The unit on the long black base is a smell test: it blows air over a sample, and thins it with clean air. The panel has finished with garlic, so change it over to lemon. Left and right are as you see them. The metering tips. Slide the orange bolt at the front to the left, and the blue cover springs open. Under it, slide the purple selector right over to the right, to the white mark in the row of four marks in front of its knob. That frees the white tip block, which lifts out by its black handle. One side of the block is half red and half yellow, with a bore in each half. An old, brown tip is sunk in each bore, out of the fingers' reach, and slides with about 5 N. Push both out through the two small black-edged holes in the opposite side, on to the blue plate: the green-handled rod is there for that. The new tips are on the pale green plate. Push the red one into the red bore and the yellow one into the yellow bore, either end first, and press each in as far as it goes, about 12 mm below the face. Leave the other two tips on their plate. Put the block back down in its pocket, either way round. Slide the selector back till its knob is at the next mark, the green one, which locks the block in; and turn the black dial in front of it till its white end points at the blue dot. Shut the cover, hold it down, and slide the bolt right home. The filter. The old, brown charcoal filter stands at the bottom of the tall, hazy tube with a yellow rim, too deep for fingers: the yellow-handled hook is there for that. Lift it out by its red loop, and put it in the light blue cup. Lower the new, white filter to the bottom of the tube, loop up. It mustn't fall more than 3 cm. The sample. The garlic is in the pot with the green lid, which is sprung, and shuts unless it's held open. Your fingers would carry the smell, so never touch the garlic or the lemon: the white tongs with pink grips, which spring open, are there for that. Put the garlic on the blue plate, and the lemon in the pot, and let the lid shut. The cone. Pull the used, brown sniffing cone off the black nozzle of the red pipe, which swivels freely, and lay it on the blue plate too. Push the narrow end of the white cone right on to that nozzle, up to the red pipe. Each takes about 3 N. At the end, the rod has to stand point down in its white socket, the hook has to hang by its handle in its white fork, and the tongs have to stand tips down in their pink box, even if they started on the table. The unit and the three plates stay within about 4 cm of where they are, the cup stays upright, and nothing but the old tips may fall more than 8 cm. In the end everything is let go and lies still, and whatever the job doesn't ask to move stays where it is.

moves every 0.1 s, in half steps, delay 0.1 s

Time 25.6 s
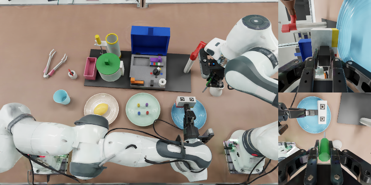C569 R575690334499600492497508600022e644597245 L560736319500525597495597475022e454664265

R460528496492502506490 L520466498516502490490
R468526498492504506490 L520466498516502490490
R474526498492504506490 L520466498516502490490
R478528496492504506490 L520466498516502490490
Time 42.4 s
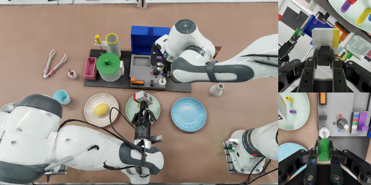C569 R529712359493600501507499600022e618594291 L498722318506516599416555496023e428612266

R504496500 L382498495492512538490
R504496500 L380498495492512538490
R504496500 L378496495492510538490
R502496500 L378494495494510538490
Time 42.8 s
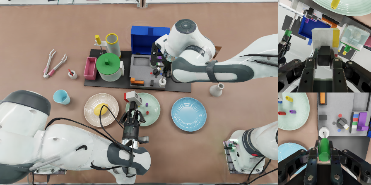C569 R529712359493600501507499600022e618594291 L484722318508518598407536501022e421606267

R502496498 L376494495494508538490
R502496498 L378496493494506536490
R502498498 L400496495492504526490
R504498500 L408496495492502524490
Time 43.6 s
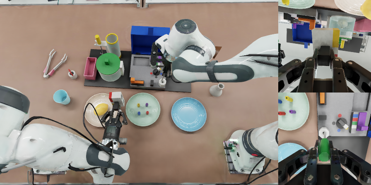C569 R529712359493600501507499600022e618594291 L465723318510519598401511507022e412601267

R502498498 L434494497494498512490
R502498498 L438494497494498512490
R502498498 L442494497494498510490
R504498498 L444494498494498510490
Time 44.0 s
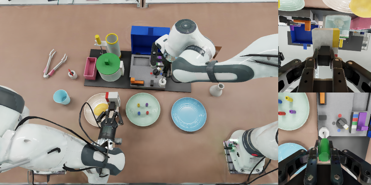C569 R529712359493600501507499600022e618594291 L461723318510520598401505509022e410599267

R504498498 L444494498494498510490
R504498498 L446494498492498508490
R504498498 L452494496492496506490
R504498498 L458494498492496504490
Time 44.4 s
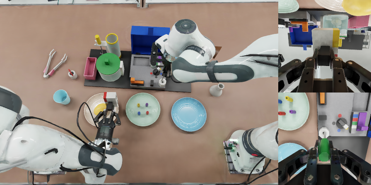C569 R529712359493600501507499600022e618594291 L458723318510520597400502510022e409599267

R504498498 L464494498494496502490
R504498498 L466494498494496502490
R504498498 L464496498494496502490
R504498498 L464496498494496502490
R504498498 L464496498494496502490
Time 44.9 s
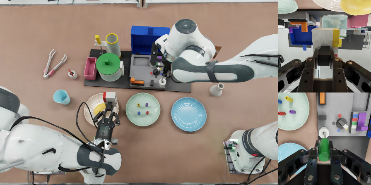C569 R529712359493600502507499600022e619594291 L458723317510520597400501510022e408598267

R504500498 L464496498494496500490
R504502498 L466494498494496500490
R504502496 L470494498494496500490
R504502496 L476492500
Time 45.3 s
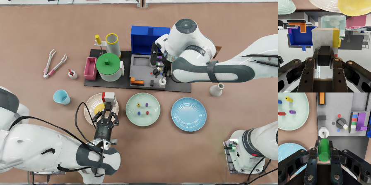C569 R529712359493600502507499600022e619594291 L456723317509521597400501509022e407598267

R504502498 L478494500
L480494500
L480494498
L480496498
L480494498
L504494498496496492490
L526494498496494482490
L554494500496492472490
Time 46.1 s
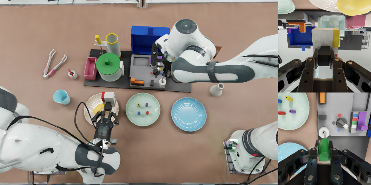C569 R529712359493600502507499600022e619594291 L457722317509522597400503508022e407598267

L578494501496490462490
L592500503498490460490
L598506505500490458490
L600514507502492460490
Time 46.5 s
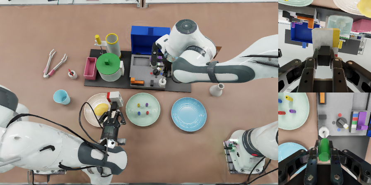C569 R529712359493600502507499600022e619594291 L469719317508523597402520504022e409599268

L598518509502490460490
L600520509502490460490
L600518509504490460490
L602516507504492458490
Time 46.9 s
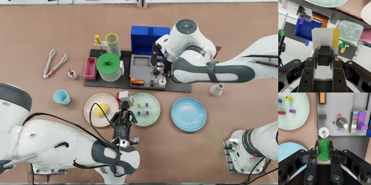C569 R529712359493600502507499600022e619594291 L484719317508521597408540499022e417603269

L602516507504492458490
L602516507504492458490
L602516507504490458490
L604518507504490458490
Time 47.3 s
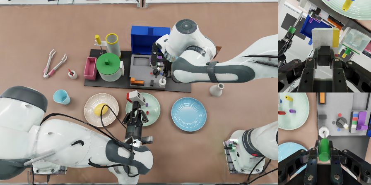C569 R529712359493600502507499600022e619594291 L496719318508520598416555496022e424608269

L606520507504490458490
L606524505504492458490
L604526505504492456490
R502470498 L600526505504492458490
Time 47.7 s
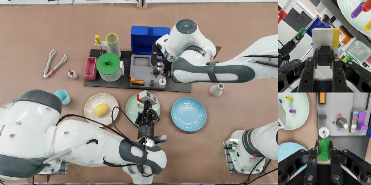C569 R529712359493600502507499600022e619594290 L512720318508518598430571492022e432616269

R506440496 L594526505504492460490
R506432494 L578524503504492468490
R522422480496498498490 L578524503506494466490
R536422468492496500490 L582524501506494464490
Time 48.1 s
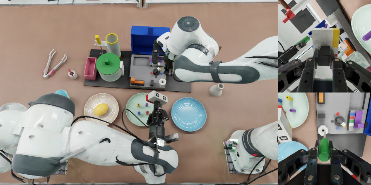C569 R531705359494600504508497600022e621593286 L521722319507518598441580490022e437622269

R534438468490494500490 L568522501506494470490
R548452464490492500490 L576524501506494466490
R558468457490492500490 L584526499506492462490
R568476449488490500490 L596528499508492458490
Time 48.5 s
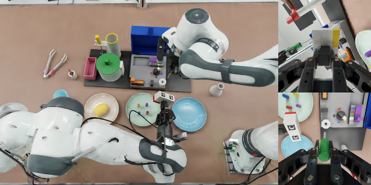C569 R537697355495600501507500600022e626591278 L531723319506517598454588488022e442629269

R574476445488490500490 L604532499508492456490
R579472443488490500490 L608534499508492456490
R577470443488490502490 L606538499508492454490
R575468443488490502490 L606536499508490454490
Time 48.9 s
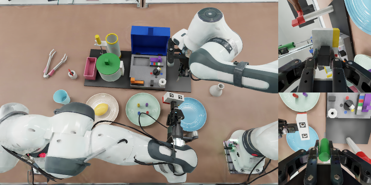C569 R550693348497600495505505600022e631591268 L546726320505515599474596486022e449643267

R573468441490490502490 L606536497508490454490
R571468441490490504490 L600534497508490456490
R565470441490490504490 L590532497510490458490
R544476450490490506490 L564526499510492468490
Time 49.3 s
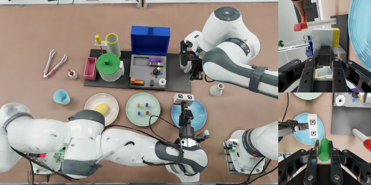C569 R562690342499600492503508600022e637592258 L559729320503514599492599486022e453658266

R534490452492490506490 L540522498510496478490
R526502456492492506490 L522516498508498486490
R522510458490492504490 L512508498508500490490
R516508462492492506490 L508502498508500492490
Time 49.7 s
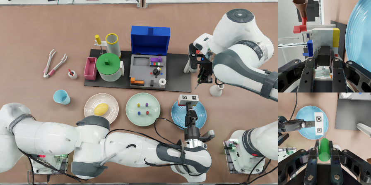C569 R567690338500600490502510600022e640593253 L562731320503513599497599487022e454668264

R506510468492492506490 L506502498508500494490
R498510474494492506490 L504504498508500494490
R492510478494492506490 L504506498506500494490
R488512482496492508490 L504508498506500494490
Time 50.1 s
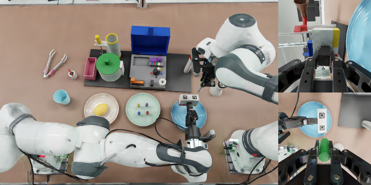C569 R570693335501599488502512599022e641594251 L562730320502513599498599487022e454668264

R486512484496494508490 L504508498506500494490
R484512486498494508490 L504508498506500496490
R484510488498494508490 L502510498506500496490
R482504490498494508490 L502510498506500496490
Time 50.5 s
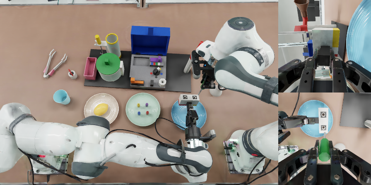C569 R571695334501599488502512599022e641594251 L562730320502513599498599487022e454668264

R480498492498494508490 L502510498506500496490
R480496492498494510490 L502510498506500496490
R480494492498494510490 L502510498506500496490
R480494492498494508490 L502510498506500496490
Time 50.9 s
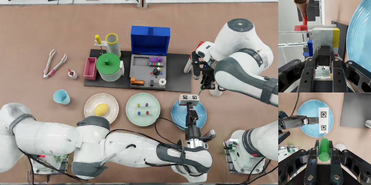C569 R571696334501599488502512599022e641594251 L562731320502513599498599487022e454669264

R482494492498494508490 L504506498506500496490
R482494494498494508490 L504504500504500496490
R482494494498494508490
R482494494498494508490 L502496502
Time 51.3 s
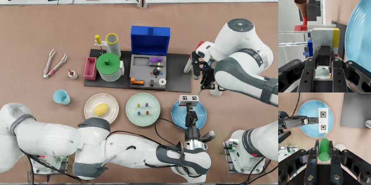C569 R571696334501599488502512599022e641594251 L562732319502511599499599489022e454672264

R482494494498494508490 L502496502
R482494494498494508490 L502496502
R484494494498494506490 L502496502
R488494496500496504490
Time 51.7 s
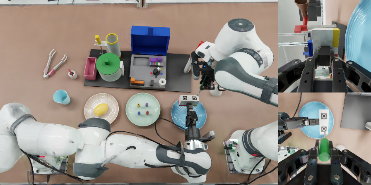C569 R569696333499599487499513599022e642594252 L562732319502511599499599489022e454672263

R494496498
R496496500
R498496500
R498496500
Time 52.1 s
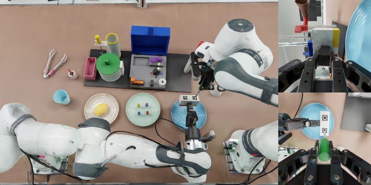C569 R569696333499599487499513599022e642594252 L563731319502511599500599489022e454672264

R498496500
R498496500
hold
hold
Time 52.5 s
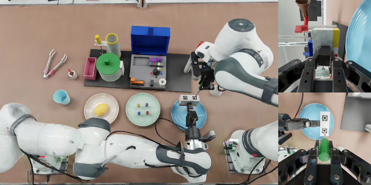C569 R569695333498599487499513599022e642594251 L563731319502510599500599490022e454672264

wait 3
R498508500
R498516500
R498524500
R498532500498500500490
R498536500
R498536498
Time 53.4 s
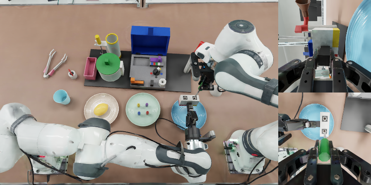C569 R569697333497599488499512599022e642594251 L563731319502510599500599490022e454672264

R496530500
R494530500
R494530500
R492528500
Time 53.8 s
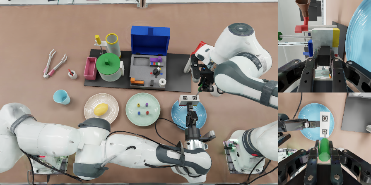C569 R569699333497599488499512599022e642594251 L563731319502510599500599490022e454672264

R492530498
R492532498
R492532500
R492528500
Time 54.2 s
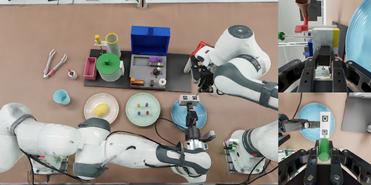C569 R569701332497599488499512599022e642594251 L563731319502510599500599490022e454672264

R492524502
R490520502
R490518502
R490518502
R490518502
R490518502
R490518502
R492518504
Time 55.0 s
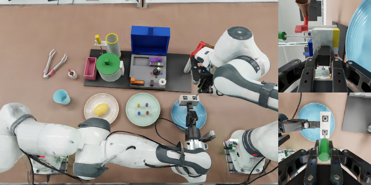C569 R569703332497599488498512599022e642594252 L563732319502510599500599490022e454672264

R494512504
R496508504
R496504502 L502492500
L502492500
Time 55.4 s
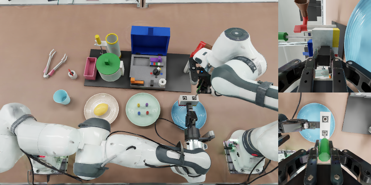C569 R568704332497599487498513599022e641593254 L562732319502510599500599490022e454673264

L502492500
L502492500
R498512500 L502492500
R498526498 L502492500
R498538496 L502492500
R500546492 L502494500
R502538494 L500496500
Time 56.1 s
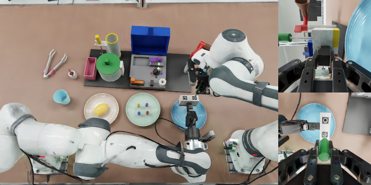C569 R568708332498599486498514599022e639593256 L563732320502510599500599490022e454672264

R504536492
R504532492
R504530492
R504524492
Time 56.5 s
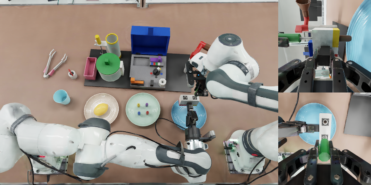C569 R568712331498599486498514599022e638592258 L563731320502510599501599490022e454672264

R504520494 L498506498
R504516496 L496508498
R504516494 L496510498
R504518494 L496510500
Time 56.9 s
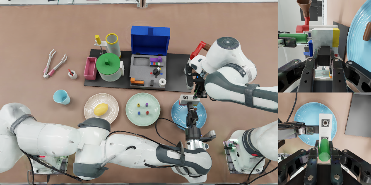C569 R568715330498599486499514599022e637592259 L563730320502510599501599490022e454672264

R502514494 L496510500
R502510496 L496510500
R502504496 L496510500
R502502498 L496510500
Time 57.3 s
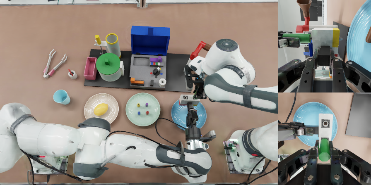C569 R568717330498599486499514599022e637592260 L563730320502510599501599490022e454672264

R504500498 L496510500
R504500498 L496508500
R504500498 L498508500
R504500498 L498506500
R504500498
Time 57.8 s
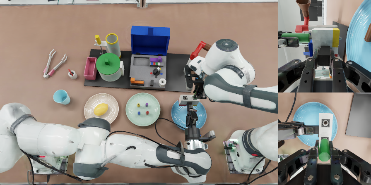C569 R568717330498599486499514599022e637592260 L563731320502510599500599490022e454672264

R504500496
R502498496
R502498498
R502496500
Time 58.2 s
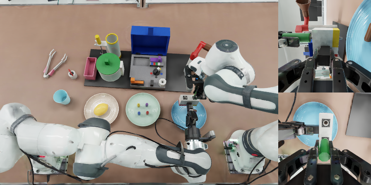C569 R568718330498599486499514599022e637592260 L562731319502510599500599490022e454672264

R502496500
R504496498
R504496498
R504496498
R502496500
R502496500
R502496500
R502496500
R504496498
R504496498
R504496500
R504496500
R504494500
R504464506
R504432512
R504396518
R506368522
R506362526
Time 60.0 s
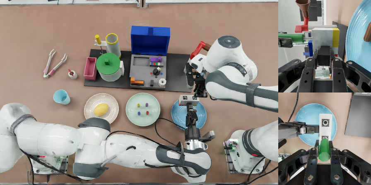C569 R567707331496599485499515599022e639593257 L562731319503510599500599490022e454672264

R510366526
R514406522
R518442518502500494490
R506478514502500492490
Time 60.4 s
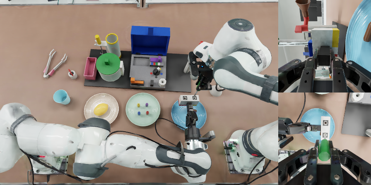C569 R565694333494599486498514599022e642593253 L563731319503510599500599490022e454672264

R494498510502500490490
R480504510502500490490
R470506510502500490490
R466508514500502492490
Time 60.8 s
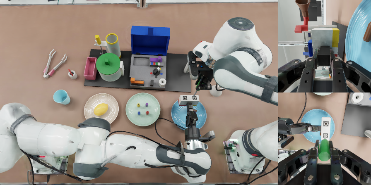C569 R563694332495599487496513599022e641593254 L562732319503510599500599490022e454672264

R470506516500504492490
R472506518498506492490
R474506516498506494490
R474504516500506494490
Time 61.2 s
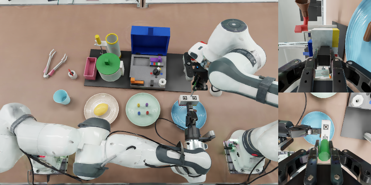C569 R560695332495599486495514599022e640593255 L562732320503510599500599490022e454672264

R474504514500506494490
R472504512500506494490
R476504510500506494490
R480502512500506494490
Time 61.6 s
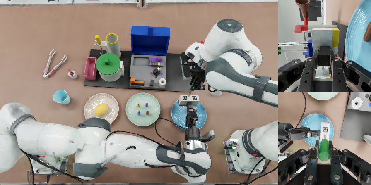C569 R557696333495599487496513599022e639592257 L562732320503510599500599490022e454672264

R486502512500506494490
R490500512500506494490
R490500512500506494490
R490500512500506494490
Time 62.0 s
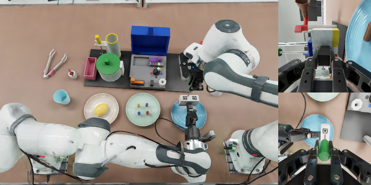C569 R557696333495599487496513599022e638592258 L562732320503510599500599490022e454672264

R490500512500506494490
R492500512500504494490
R492500512500504494490
R494500512500504494490
R496500510500504494490
R498500510500504494490
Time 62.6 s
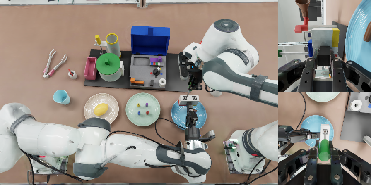C569 R556696333495599486497514599022e637592259 L562732320503510599500599490022e454672264

R498500510500502494490
R500498510500502494490
R500498510500502494490
R500498510500502494490
R502500508500502494490
R502500508500502494490
R502500508500502494490
R504500508500502494490
